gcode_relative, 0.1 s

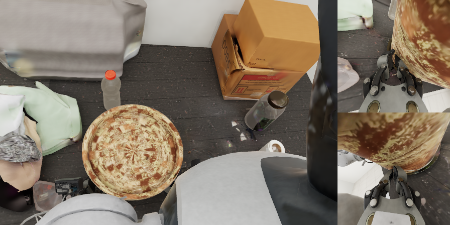R 189 77 80, 33 93 -17, 77 -37 -53, 0. L 221 283 72, 92 -19 -36, -5 -93 35, 0. Camera -1 204 855, 51 -18 -84, -9 -98 16

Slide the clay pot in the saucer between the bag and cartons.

T1 G91 G1 X1.1 Y-0.4 Z0.1
T2 G91 G1 X5.1 Y-8.4 Z3.6 A-0.4 B-0.7 C-0.2 S0.0
